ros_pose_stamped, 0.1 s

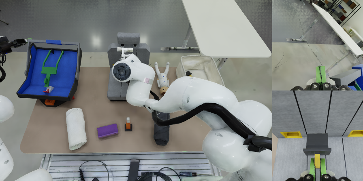R 624 33 171, 68 -1 -73, -2 -100 0, 8. L 827 625 216, 64 -75 -15, -51 -56 65, 0. Camera 0 2 897, 55 -3 -83, -2 -100 3
right_pose: {position: {x: 0.6241, y: 0.0327, z: 0.1710}, orientation: {x: 0.931, y: -0.009, z: 0.365, w: 0.003}}
right_gripper: {position: 0.0084}
left_pose: {position: {x: 0.8269, y: 0.6248, z: 0.2158}, orientation: {x: 0.756, y: -0.057, z: 0.457, w: 0.464}}
left_gripper: {position: 0.0000}

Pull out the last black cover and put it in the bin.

right_pose: {position: {x: 0.6207, y: -0.0035, z: 0.1912}, orientation: {x: 0.931, y: -0.007, z: 0.365, w: 0.001}}
right_gripper: {position: 0.0000}
left_pose: {position: {x: 0.8099, y: 0.6248, z: 0.2336}, orientation: {x: 0.756, y: -0.103, z: 0.462, w: 0.451}}
left_gripper: {position: 0.0002}
